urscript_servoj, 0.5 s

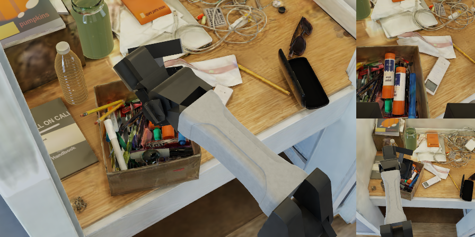R joints 17 141 146 -63 33 25, 549 84 168, 58 -39 -72, -37 -91 20, 24. Camera 72 322 940, 50 -25 -83, -45 -89 0
servoj([0.2896, 2.4668, 2.5457, -1.0971, 0.5693, 0.4307])
rq_move(174)

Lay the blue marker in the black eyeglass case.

servoj([0.2948, 2.5061, 2.5540, -1.1350, 0.5672, 0.4587])
rq_move(172)
